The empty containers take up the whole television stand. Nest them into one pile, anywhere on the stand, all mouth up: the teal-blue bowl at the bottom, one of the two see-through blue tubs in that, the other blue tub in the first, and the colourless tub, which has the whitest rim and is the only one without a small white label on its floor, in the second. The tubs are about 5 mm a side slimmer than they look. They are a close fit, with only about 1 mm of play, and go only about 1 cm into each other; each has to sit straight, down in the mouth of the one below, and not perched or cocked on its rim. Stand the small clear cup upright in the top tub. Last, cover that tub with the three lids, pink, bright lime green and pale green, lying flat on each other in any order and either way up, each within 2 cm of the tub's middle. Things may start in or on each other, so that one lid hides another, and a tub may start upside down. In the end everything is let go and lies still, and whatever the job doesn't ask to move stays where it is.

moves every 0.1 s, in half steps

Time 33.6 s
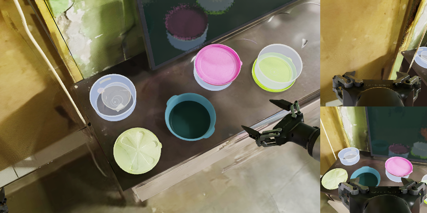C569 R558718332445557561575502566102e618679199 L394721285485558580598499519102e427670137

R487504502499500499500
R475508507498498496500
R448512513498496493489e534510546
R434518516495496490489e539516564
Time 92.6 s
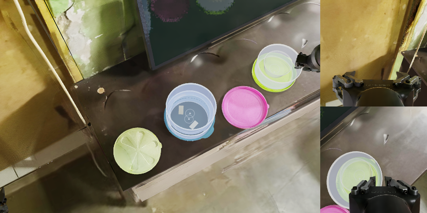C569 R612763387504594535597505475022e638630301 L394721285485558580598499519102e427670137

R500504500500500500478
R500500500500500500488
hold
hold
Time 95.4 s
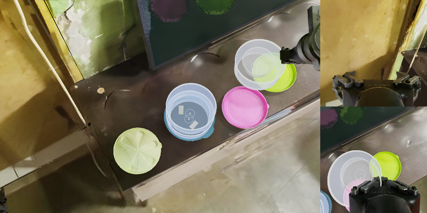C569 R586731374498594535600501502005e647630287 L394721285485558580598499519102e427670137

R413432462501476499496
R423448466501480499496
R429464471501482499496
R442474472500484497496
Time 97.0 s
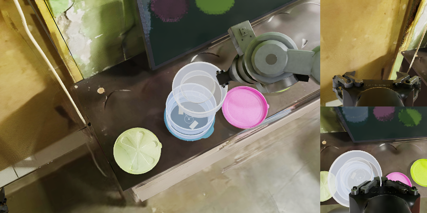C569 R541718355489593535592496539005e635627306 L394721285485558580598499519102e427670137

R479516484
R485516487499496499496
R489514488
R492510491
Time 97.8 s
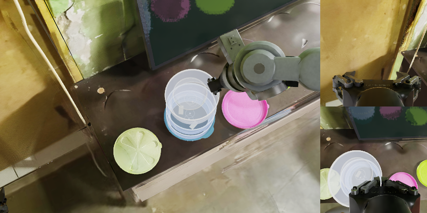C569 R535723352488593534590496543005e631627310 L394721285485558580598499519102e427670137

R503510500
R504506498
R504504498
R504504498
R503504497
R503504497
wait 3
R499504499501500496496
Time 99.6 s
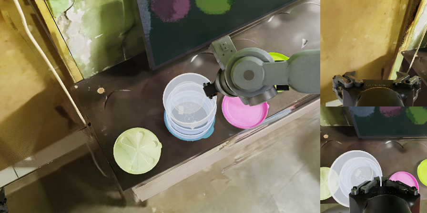C569 R534726352490593534590494543005e627626314 L394721285485558580598499519102e427670137

R500510500496498507496
R507508501e508492491
R506508503499502504496e507492493
R504506504496500507496
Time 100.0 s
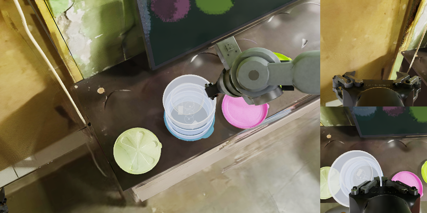C569 R534728351486594532590498544005e629626312 L394721285485558580598499519102e427670137

R507508504496500507496
R509508508498502509496
R507510504496502507496
R510512504496502504496
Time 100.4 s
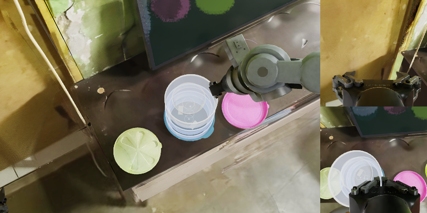C569 R535730352480594530590505543005e632627308 L394721285485558580598499519102e427670137

R506510503497500503496
R506508503
R503506503
R501504501
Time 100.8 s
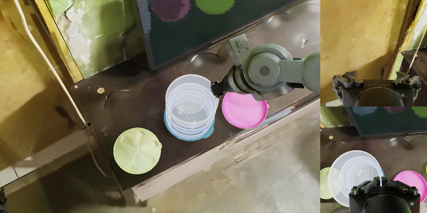C569 R536731352480594529590506543005e633627307 L394721285485558580598499519102e427670137

hold
hold
hold
R500500500500500503516
R500500500500500503516
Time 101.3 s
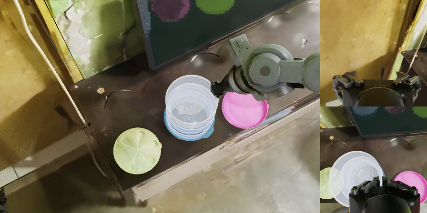C569 R536731353479593529590507543011e633627307 L394721285485558580598499519102e427670137

R503500500500500500513
R501500499500500500505
hold
hold
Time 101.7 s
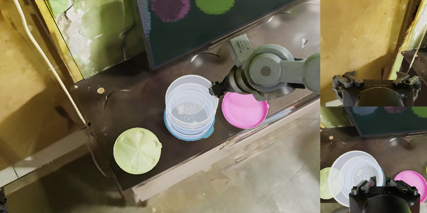C569 R536731352479593529590507543020e634627307 L394721285485558580598499519102e427670137

hold
R500492500
R500484500
R497464503
R496446504
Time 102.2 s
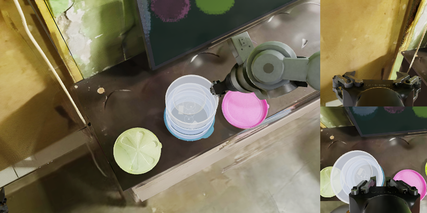C569 R537727352479594528590507543020e634627306 L394721285485558580598499519102e427670137

R481446497501496501500
R468454488503494500500
R452472473503492500500
R439486464503490500500
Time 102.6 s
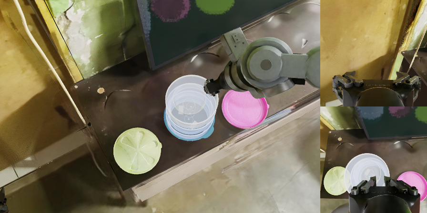C569 R531720349479594528589507546020e633625307 L394721285485558580598499519102e427670137

R438494461501488499500
R438496458500488500500
R440498459500488500500
R438500458501488499500
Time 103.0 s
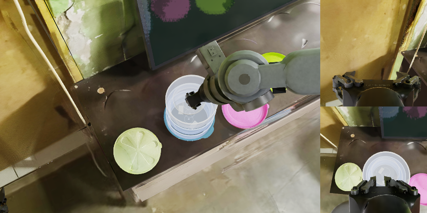C569 R519720341477594527585506552020e624623316 L394721285485558580598499519102e427670137

R457500473501492499500
R457500470500490500505
R447500466501490499505
R438500458501488499500
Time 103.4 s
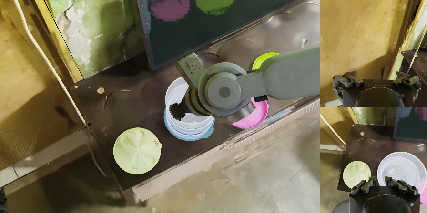C569 R508720333476594526581504559024e612623324 L394721285485558580598499519102e427670137

R460500472500492500500e463512523
R463514475500492500500e463524520
R453528469501490499500
R450532466501488499500
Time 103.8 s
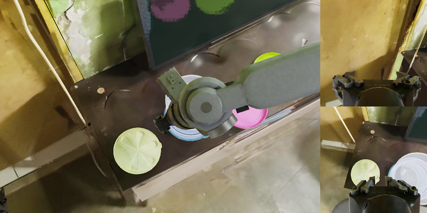C569 R499724327475594525577504564024e602626330 L394721285485558580598499519102e427670137

R456542471501488499500
R462554474500490500500
R464560471499490499500e451548515
R479540481500494497500e471536509
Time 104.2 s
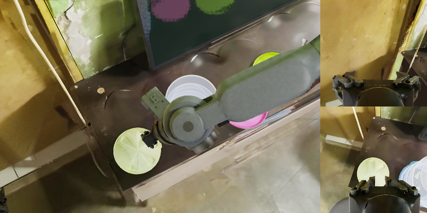C569 R492734321474594523572503570024e592633334 L394721285485558580598499519102e427670137

R476538484500494497500
R465546482500490500500
R463558475500490500500
R479540484
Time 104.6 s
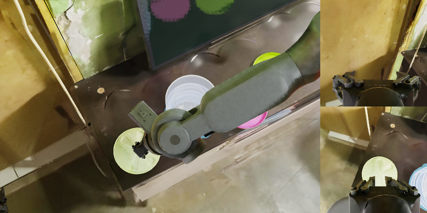C569 R486742318473593523568502573024e584638335 L394721285485558580598499519102e427670137

R478540483500494497500
R466550481501490499500
R465560474500488497500e457556497
R479540484500494497500e478544494
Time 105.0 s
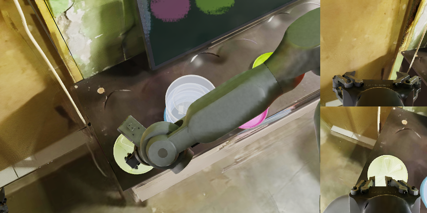C569 R480752313473594521562501578024e575646335 L394721285485558580598499519102e427670137

R479532487500496500500
R475532489501494501500
R479536484500494500500
R484530488
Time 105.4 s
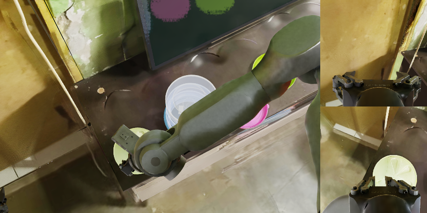C569 R476758311472594520560501580024e571651334 L394721285485558580598499519102e427670137

R485522492500496500500
R488518495
R494510497
R496510496500498497500
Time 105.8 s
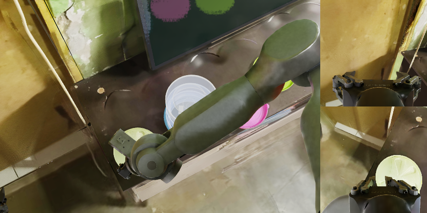C569 R473762309472594520558500582024e568653334 L394721285485558580598499519102e427670137

R493510496
R493510496
R496510496e498514496
R496512496500498500500e500514494
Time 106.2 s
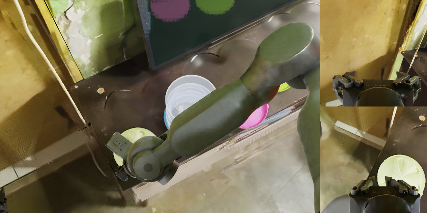C569 R472764308472594519557500582024e566655333 L394721285485558580598499519102e427670137

R494508497
R494504500
R497500500
hold
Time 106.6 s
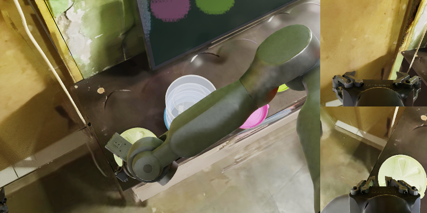C569 R472765308472594519557500582024e566656333 L394721285485558580598499519102e427670137

hold
R497512500
R496526499
R500540497
R503546497
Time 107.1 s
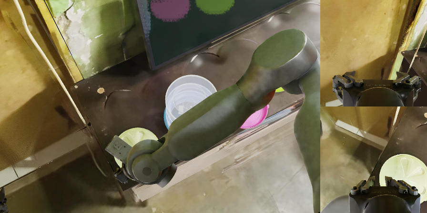C569 R471770308471594519556500583024e565659332 L394721285485558580598499519102e427670137

R503540500
R503528500e502524491
R500514500500500500476e505516494
R500504500500500500476
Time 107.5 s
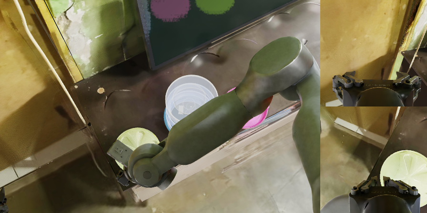C569 R472775307472594519556500583008e565662331 L394721285485558580598499519102e427670137

R499498504501500501486
R499498504
hold
hold
R500480500
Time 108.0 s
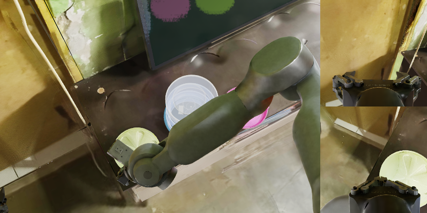C569 R472774308472594519556500583002e565662331 L394721285485558580598499519102e427670137

R500460500
R495446503
R496446504
R497468503
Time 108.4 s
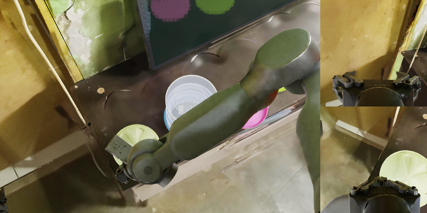C569 R472766308472594519556500583002e567658332 L394721285485558580598499519102e427670137

R497488503e507504498
Re505510497
hold
hold
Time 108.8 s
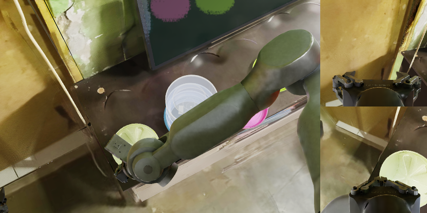C569 R471765308471594519556500583002e568658332 L394721285485558580598499519102e427670137

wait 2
R501486501
R504474501
R506440505
R509412508
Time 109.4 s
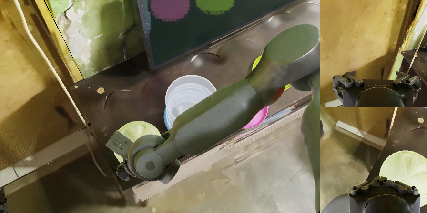C569 R473757308472594519557500582002e570655333 L394721285485558580598499519102e427670137

R506392511
R509388508e536458508
R510386509e534456507
R509386508
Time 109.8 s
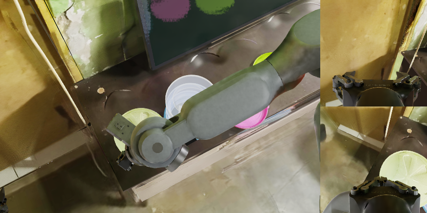C569 R476738310472594519557500582002e576646335 L394721285485558580598499519102e427670137

R515396516
R524408521
R544444529
R553470537e571454486
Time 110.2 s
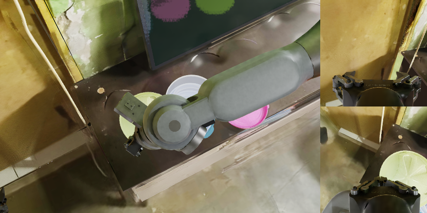C569 R483720314471594519556500583002e588635334 L394721285485558580598499519102e427670137

R548488530e559458485
R551494533
R560498532
R561500533
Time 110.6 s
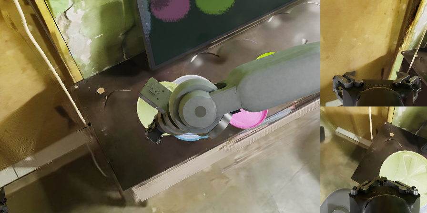C569 R494719321471594520556500583002e602630330 L394721285485558580598499519102e427670137

R561500533
R560502532e565474467
R553502528e552468469
R538500521
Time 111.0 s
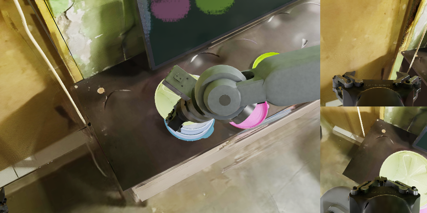C569 R505719327471594520556500583002e614626324 L394721285485558580598499519102e427670137

R528508514
R522514512
R522518509e511478491
R519516509e504468496
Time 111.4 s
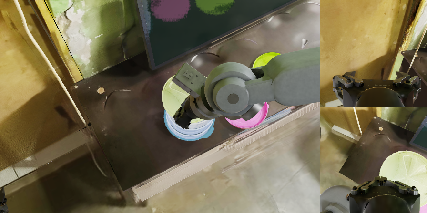C569 R509722329471594519556501583002e618625321 L394721285485558580598499519102e427670137

R516508512
R512506508
R506508503
R504512501e488472505
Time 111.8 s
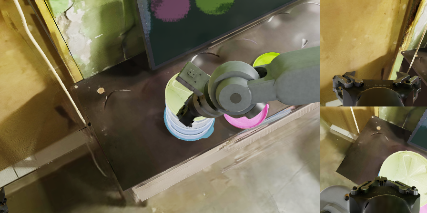C569 R511723331471594520556500583002e618623320 L394721285485558580598499519102e427670137

R503514500e483466507
R504512504
R503508503
R501506499
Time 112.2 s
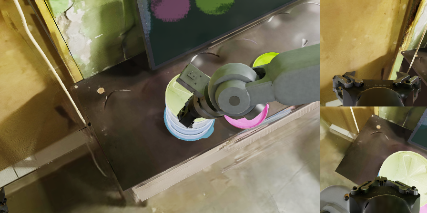C569 R511725331471594520556500583002e616619321 L394721285485558580598499519102e427670137

R501504499e492484503
Re492484503
hold
hold
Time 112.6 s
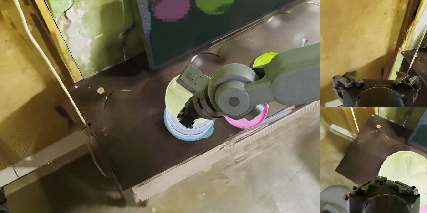C569 R511725331471594520556500583002e616617321 L394721285485558580598499519102e427670137

hold
hold
hold
hold
hold
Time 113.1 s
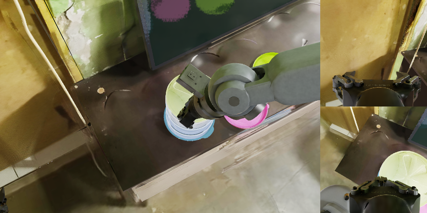C569 R511725331471594520556500583002e616617321 L394721285485558580598499519102e427670137

hold
R500500500500500500525
R500500500500500500525
R500500500500500500520
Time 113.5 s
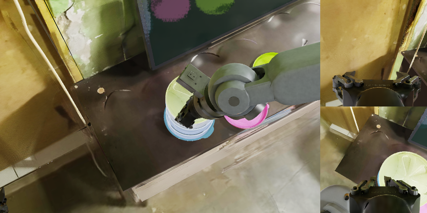C569 R511725331471594520556500583023e616617322 L394721285485558580598499519102e427670137

R500500500500500500506
hold
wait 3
R500492500
R500484500
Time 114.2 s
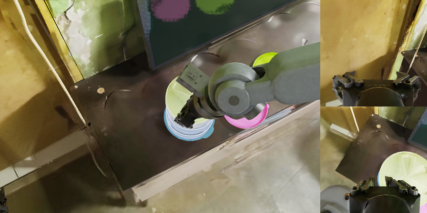C569 R511725331471594519556500583026e616616321 L394721285485558580598499519102e427670137

R502466504
R503452505e506456487
R523458526501508501500e520460475
R546472541503514500500
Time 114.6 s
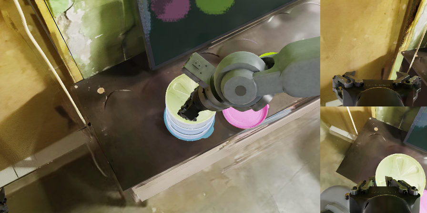C569 R515717334472594520559500581026e619611318 L394721285485558580598499519102e427670137

R533488529500512500500
R534496531500512500500
R549502541501514499500e527492473
R557502551500518500500e532492467
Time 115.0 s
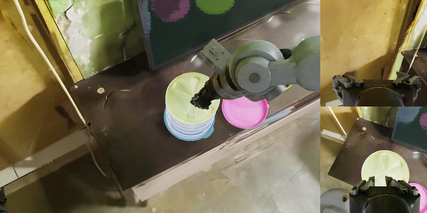C569 R523716341474594522567501575026e626611312 L394721285485558580598499519102e427670137

R539500538500512500500
R539500538501512499500
R549502541501514499500
R559502551501516501500e527500470
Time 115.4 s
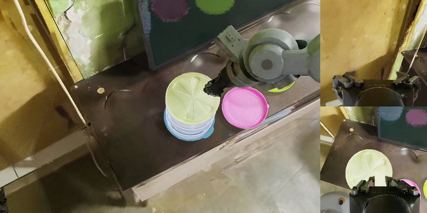C569 R532717349476594525573500568026e631612307 L394721285485558580598499519102e427670137

R540502536500512500500e513486479
R542504537501514499500
R548510543501516499500
R558516549500518500500
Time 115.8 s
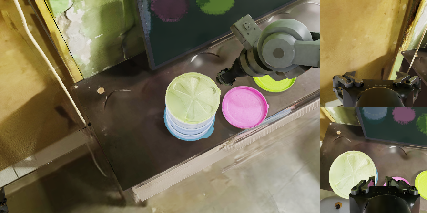C569 R541718357479594527580500560026e634612304 L394721285485558580598499519102e427670137

R536508532500510500500e502488491
R533522527500512500500e493478502
R539536532501514499500
R549550536500518497500
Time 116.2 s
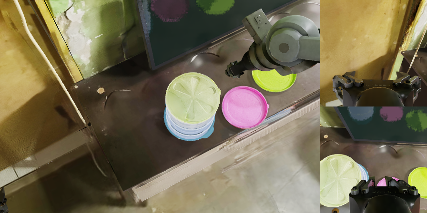C569 R548723364481594530585500552026e634611304 L394721285485558580598499519102e427670137

R532534521499512499500
R529538518499510499500
R533548527500514500500e478488521
R543558530499516499500e474488525
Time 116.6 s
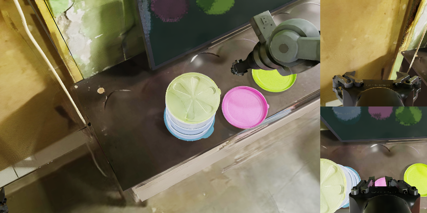C569 R554732369484594531590501543026e631611306 L394721285485558580598499519102e427670137

R534540519498510496500
R534542519500512497500
R535550526500514500500
R541558529499516499500
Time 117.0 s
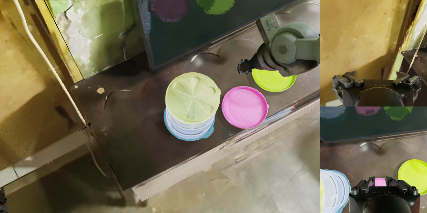C569 R560739373487594532593501536026e628611310 L394721285485558580598499519102e427670137

R528538523499512499500
R528538523499512499500
R533546529500514500500
R541556532501516499500
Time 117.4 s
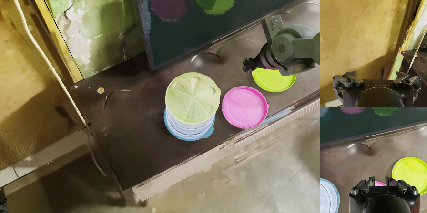C569 R568750380491594533597500525026e624614314 L394721285485558580598499519102e427670137

R529540521501512499500
R525534517499510499500
R522534520500510500500
R524534521500510500500e493526510
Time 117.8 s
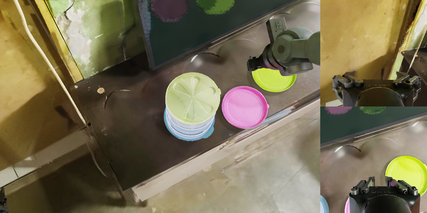C569 R573757384494594534599500517026e621617317 L394721285485558580598499519102e427670137

R521530513499508499500e496524507
R516522512500506500500
R512518511500504500500
R506510505
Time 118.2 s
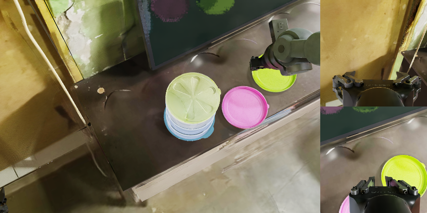C569 R576761386496594534599500513026e620621319 L394721285485558580598499519102e427670137

R504508504500502500500
R504510504
R504510504500504500500
R504510504
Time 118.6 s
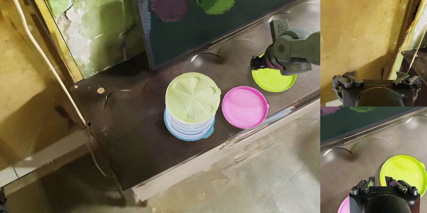C569 R577763387496594534599500511026e620622319 L394721285485558580598499519102e427670137

R506510505
R506510505500502500500
R503506503
hold
